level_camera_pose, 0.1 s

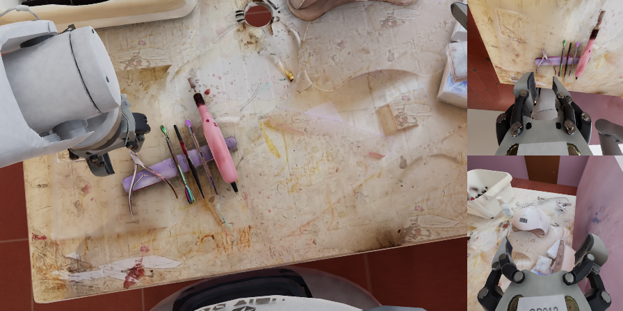R 275 665 357, -38 29 88, 92 1 39, 126. L -186 742 180, 0 100 0, 93 0 36, 31. Camera 859, -6 97 22, 100 6 0
R569666339462529588592501539126 L454685295500600500593500536031

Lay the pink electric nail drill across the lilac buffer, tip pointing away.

L447685294500600500593500537030
